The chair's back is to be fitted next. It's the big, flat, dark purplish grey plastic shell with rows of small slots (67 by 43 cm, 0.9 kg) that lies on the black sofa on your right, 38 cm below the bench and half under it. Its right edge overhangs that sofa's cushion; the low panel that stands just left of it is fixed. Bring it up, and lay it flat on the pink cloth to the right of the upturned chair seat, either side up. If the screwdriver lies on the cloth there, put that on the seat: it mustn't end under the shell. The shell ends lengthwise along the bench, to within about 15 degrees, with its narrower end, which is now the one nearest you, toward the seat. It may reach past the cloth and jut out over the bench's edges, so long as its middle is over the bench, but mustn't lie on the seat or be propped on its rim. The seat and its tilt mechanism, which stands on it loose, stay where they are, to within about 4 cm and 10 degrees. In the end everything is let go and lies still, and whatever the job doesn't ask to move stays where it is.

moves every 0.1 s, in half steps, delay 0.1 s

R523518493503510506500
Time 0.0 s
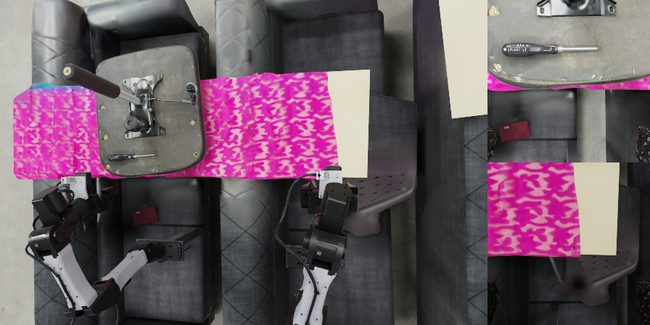C576 R497738242500590544600498505094 L322734233498588548600500504094

R546536488506522513500
R542532487506520513500
R541522491514520516500
R543518497522522517500
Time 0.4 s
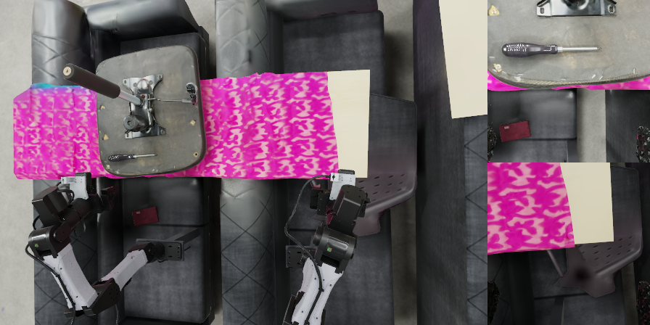C576 R503746239500591540600502494094 L322734233498588548600500504094

R543524493520522519500
R549526496520524519500
R548524500522524519500
R546522500522522517500
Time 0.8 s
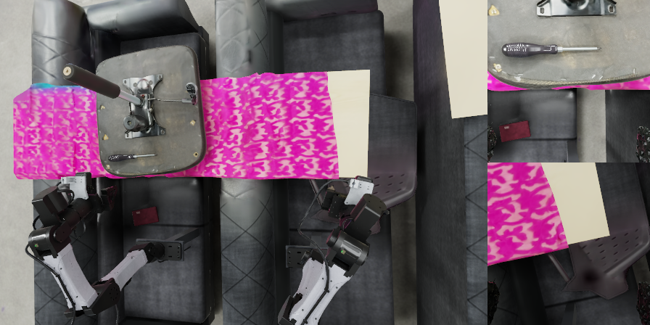C576 R512752237499590544597511479094 L322734233498588548600500504094

R549524498522522517500
R550524500524524517500
R546522500522522515500
R547526498522522517500
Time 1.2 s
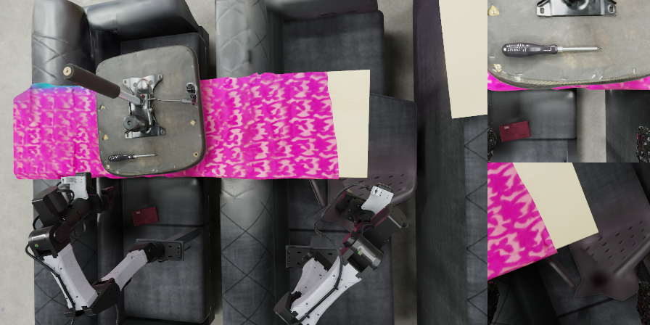C576 R521760234498588548591521464094 L322734233498588548600500504094

R549530498522524517500
R549532498520524517500
R545542496518524518500
R545550496518522518500
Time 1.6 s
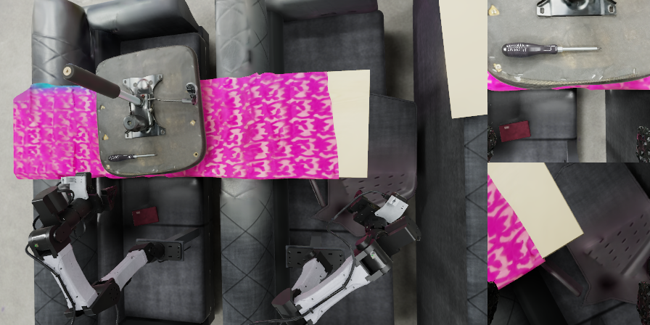C576 R529767232499585553583530453094 L322734233498588548600500504094

R548558490518524520500
R534540498516516514500
R534538500517516512500
R538540499519518512500
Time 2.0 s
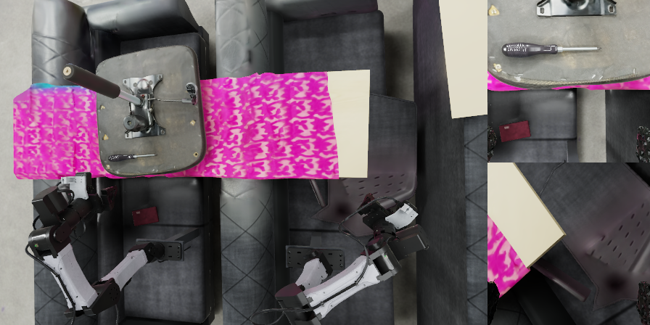C576 R536776229499583556573538444094 L322734233498588548600500504094

R546556488516522516500
R535546492514518514500
R535542494517516512500
R539544493517518512500
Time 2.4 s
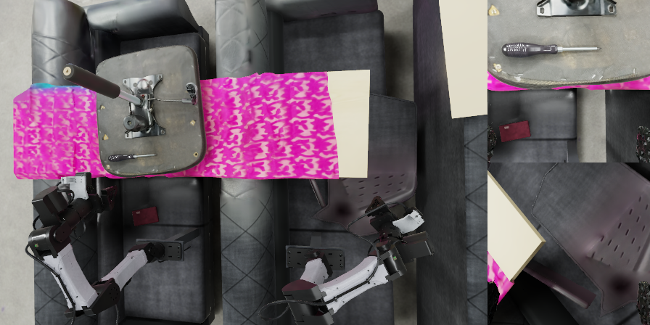C576 R542785226500581558564545437094 L322734233498588548600500504094

R546558486516522516500
R535546490514518514500
R535546492517518512500
R539546493517518512500
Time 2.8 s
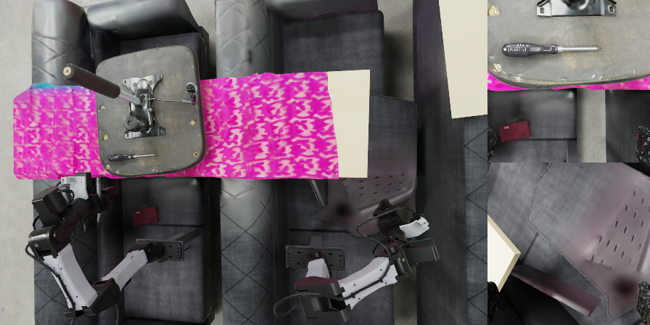C576 R548794222501580560553551432094 L322734233498588548600500504094

R544560485516522516500
R532548490514518514500
R527548493515514510500
R527554497517512506500
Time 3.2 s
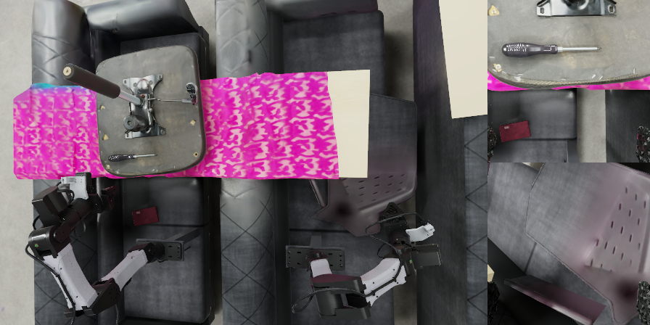C576 R554804219502578562542556429094 L322734233498588548600500504094

R529570494517512508500
R521554495513510508500
R520552499514508504500
R522554499516506500500
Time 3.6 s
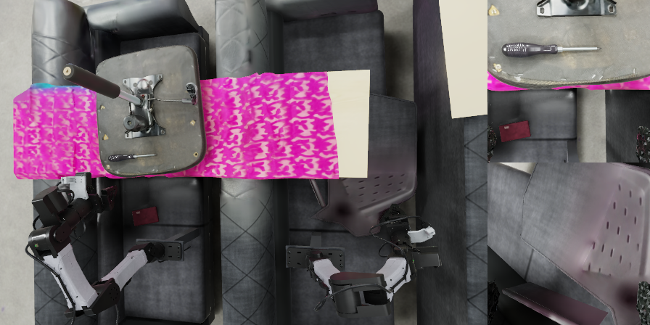C576 R558814217503577564536559428094 L322734233498588548600500504094

R521574497516506502500
R513558496514504504500
R516554498514504502500
R520556499514504500500
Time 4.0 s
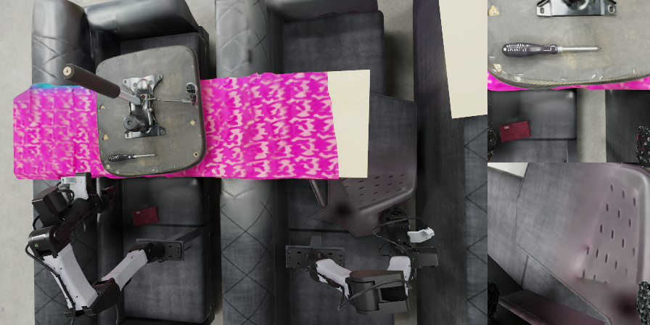C576 R560826215503575566532562428094 L322734233498588548600500504094

R523572497516504502500
R522552499514504500500
R532546500515504496500
R538550501515504494500
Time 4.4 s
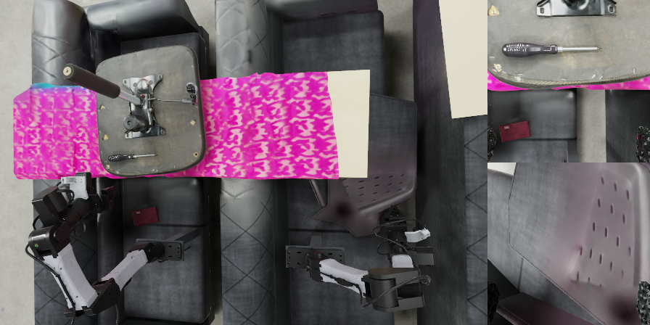C576 R561837214502574567527564429094 L322734233498588548600500504094

R539568497515504496500
R524554499514504500500
R522552499514504498500
R526554499514504498500
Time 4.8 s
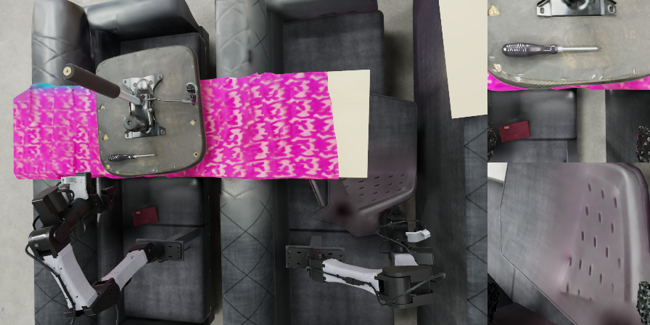C576 R564848212504572569526566429094 L322734233498588548600500504094

R531572496516504500500
R521554497514504502500
R517548496514502502500
R514540500514502500500
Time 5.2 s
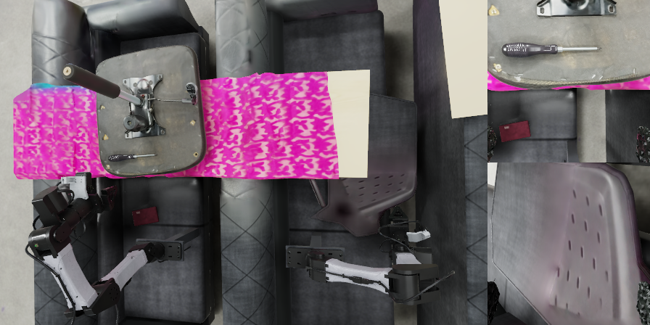C576 R568859211506571571524568430094 L322734233498588548600500504094

R514544500514502500500
R506542499512502502500
R502532500512502503500
R506522503512500502500
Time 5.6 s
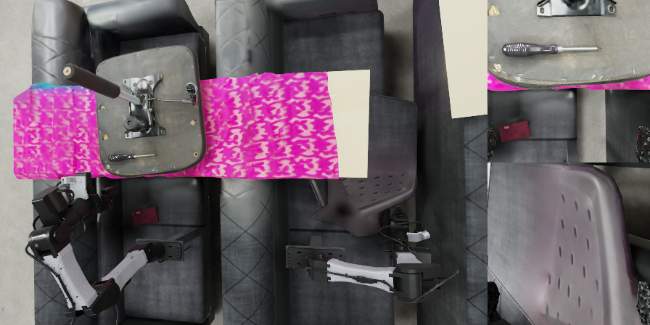C576 R570866210507569572523569431094 L322734233498588548600500504094

R504518502512500502500
R501518504512500502500
R498518504512500503500
R496518503510500503500
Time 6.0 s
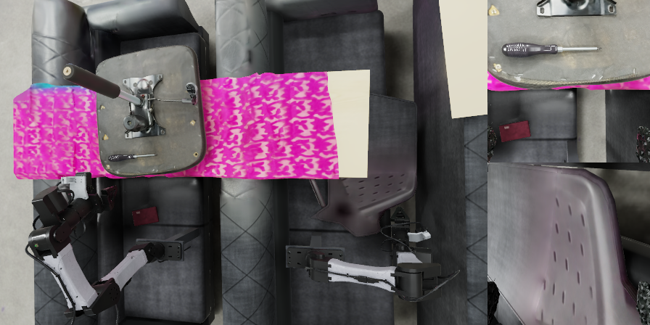C576 R572869209508569572523569432094 L322734233498588548600500504094

R498516502510500503500
R496514501510500503500
R496510503510500503500
R494504503510500503500
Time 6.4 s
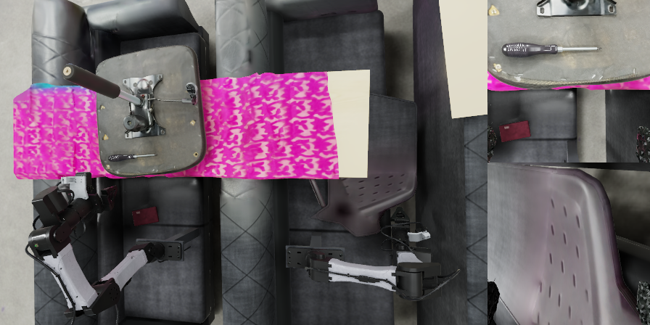C576 R572872209509568572522570432094 L322734233498588548600500504094

R491502505510500503500
R493502505510500503500
R493502505510500503500
R494502503510500503500
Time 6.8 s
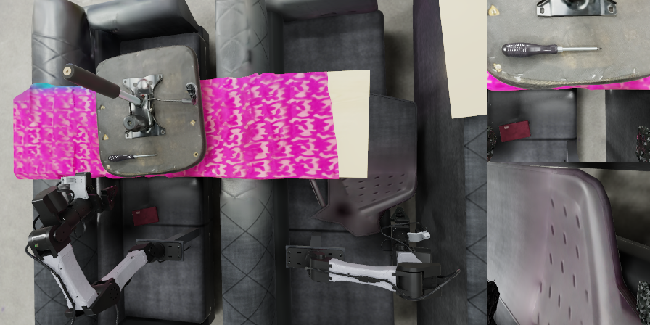C576 R572872209509568573522570432094 L322734233498588548600500504094

R496500503506500503500
R498498502
hold
hold
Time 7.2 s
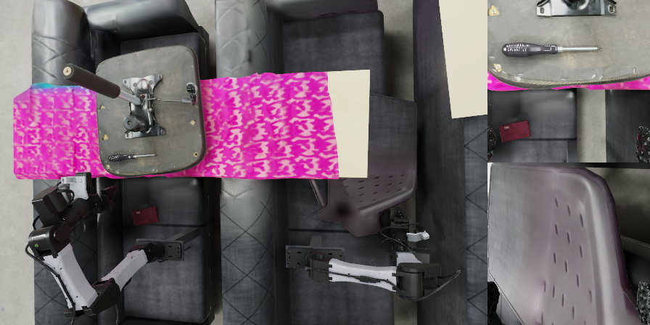C576 R572872209508565575521573435094 L322734233498588548600500504094

hold
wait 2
R502526498508496497500
R508552499517494494500
R508578497525492493500
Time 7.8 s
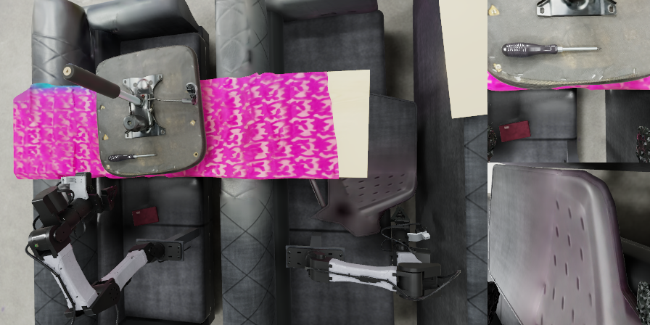C576 R574873210509563577523574436094 L322734233498588548600500504094

R496584498531490496500
R490554501524490499500
R489544507524488499500
R489538511522488501500
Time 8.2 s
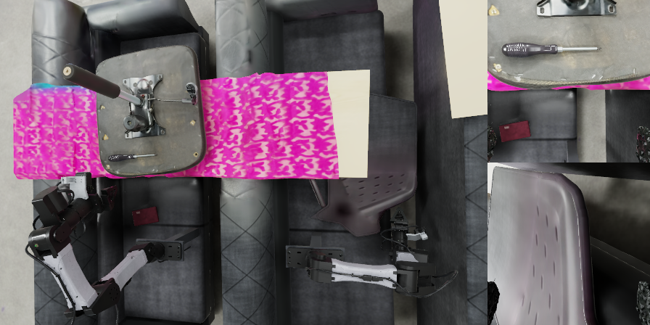C576 R576887208509554584528580446094 L322734233498588548600500504094

R493536509520490501500
R479534509517492506500
R475530509515494508500
R481528510513494506500
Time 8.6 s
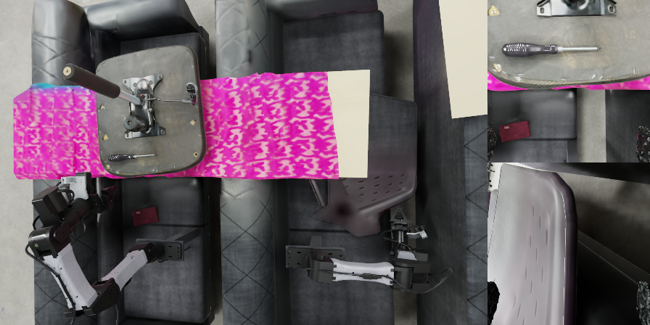C576 R577893210507546588533583454094 L322734233498588548600500504094

R481520508511494505500
R483516508509494507500
R483512508509494507500
R485514506507494507500
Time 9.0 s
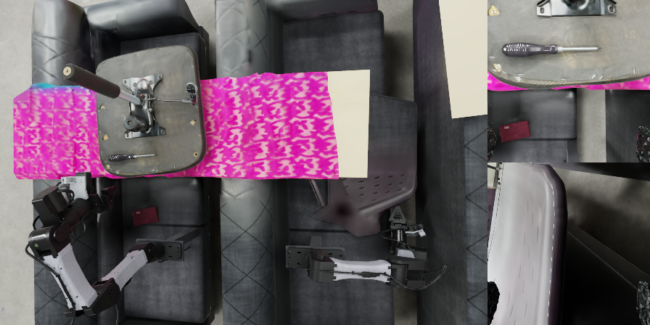C576 R577897210505542590534584459094 L322734233498588548600500504094

R483514508507494507500
R481510506507496509500
R479508507507496509500
R481508508505496509500
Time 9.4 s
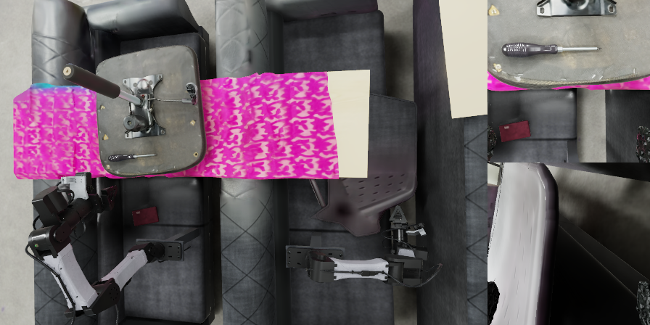C576 R577899211503540591535585461094 L322734233498588548600500504094

R483504506505496509500
R483502506503496508500
R481498506503498506500
R481498506503498506500
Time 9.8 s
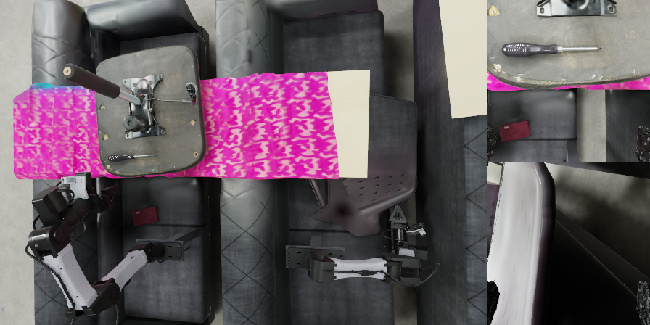C576 R577900211502540592535586462094 L322734233498588548600500504094

R481500506503498506500
R483500504503498506500
R483500504503498506500
R487500504
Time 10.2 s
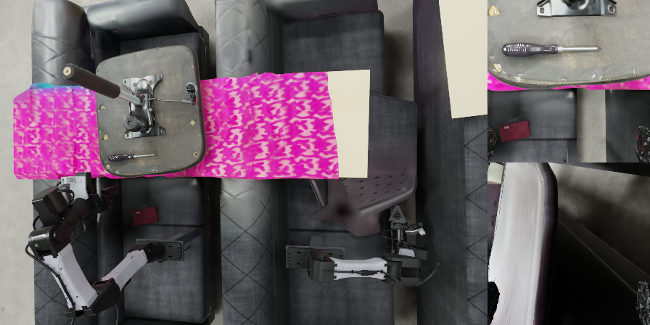C576 R576899211501539592534586463094 L322734233498588548600500504094

R492500503
hold
hold
hold
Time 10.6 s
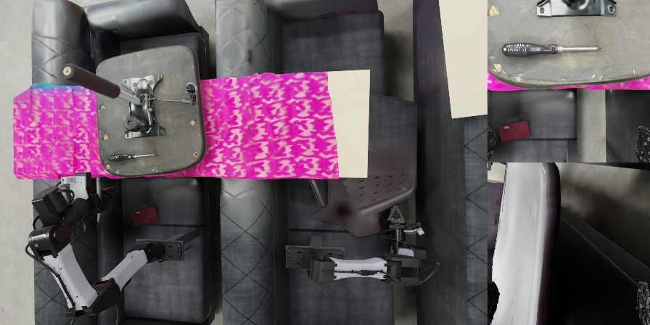C576 R575899211500538592533587464094 L322734233498588548600500504094

R498500518502498500500
R495500536506496501500
R495498554508494501500
R493498568510494499500
R493498570510494499500
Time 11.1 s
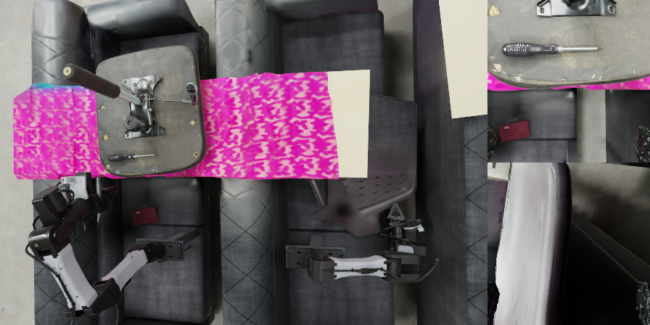C576 R574899216498536593534588467094 L322734233498588548600500504094

R494498564510496499500
R497498556508500499500
R498496550506502499500
R501492542
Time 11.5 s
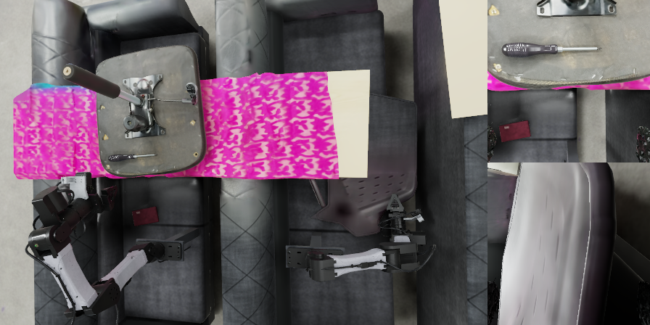C576 R573898226495532595536589472094 L322734233498588548600500504094

R499488538
R501482526503504504500
R502474518503504506500
R502466514505502511500
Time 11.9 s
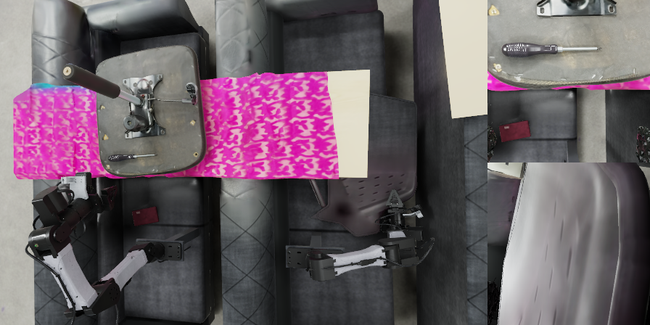C576 R573897230496530595537589473094 L322734233498588548600500504094

R506456515507502511500
R506452513508502513493
R509448511510502513493
R511444509512502514492
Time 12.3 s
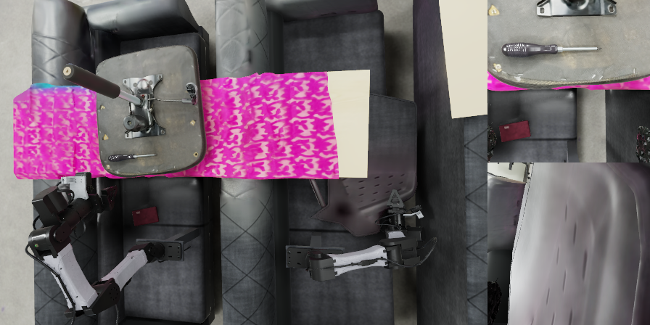C576 R573894230497528596533591474090 L322734233498588548600500504094

R511442507512502516500
R513442506512504514489
R515436506516504514490
R519434506519502512486
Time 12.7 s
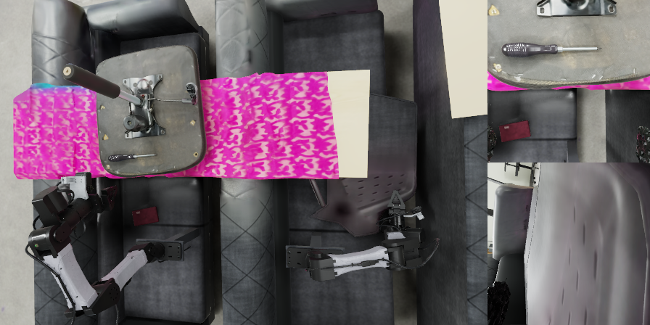C576 R572890230497525597525594476078 L322734233498588548600500504094

R521428509519500510490
R525428509520498505483
R533424510518498498488
R531428510519496496477
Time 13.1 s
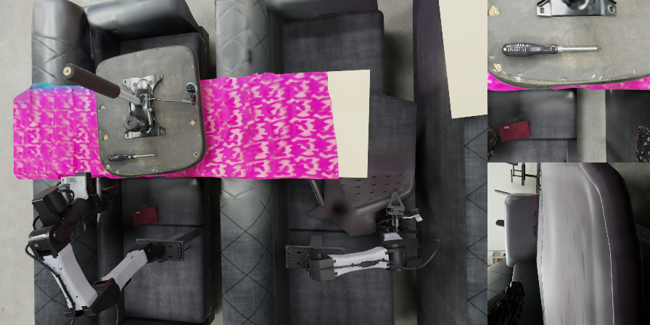C576 R571888229499522597515596478058 L322734233498588548600500504094

R531432510517494494483
R531436510515492492474
R531440510513492490483
R531442510514492488475
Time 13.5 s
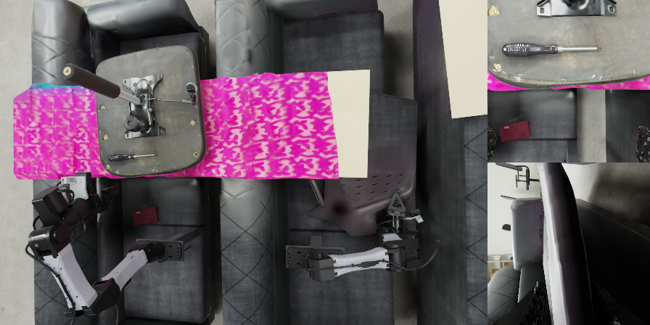C576 R572886229500520598511597480028 L322734233498588548600500504094

R531444510514492488484
R531448510511492491483
R527462508506496499490
R527462508506496499491
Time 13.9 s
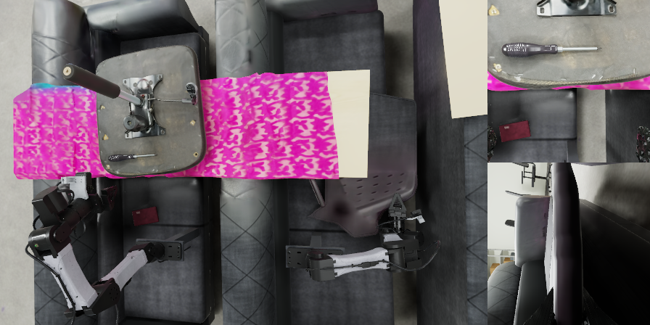C576 R572884229499517599517597483010 L322734233498588548600500504094

R527462508506496499491
R527462508506496501491
R525462507506496501491
R525464507506496501491
